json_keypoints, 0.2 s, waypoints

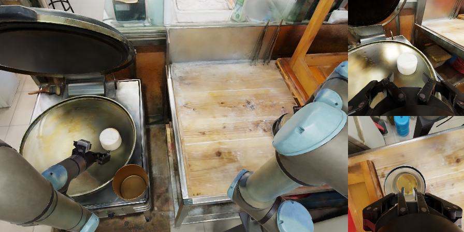R 345 -690 161, 0 0 -100, 37 93 0, 31. L 482 183 20, 61 -37 -71, -52 -86 0, 88. Camera 6 1 940, 52 -17 -83, -25 -97 5
{"right": {"points": [345.4, -689.7, 280.7, 336.1, -713.2, 160.7, 354.8, -666.2, 160.7]}, "left": {"points": [409.1, 226.7, 105.0, 454.1, 136.5, 20.6, 509.6, 228.7, 20.2]}}

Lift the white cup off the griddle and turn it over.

{"right": {"points": [345.3, -689.9, 280.5, 335.8, -713.3, 160.4, 354.8, -665.8, 160.5]}, "left": {"points": [418.1, 220.7, 97.7, 463.2, 131.0, 12.8, 518.5, 223.3, 12.8]}}
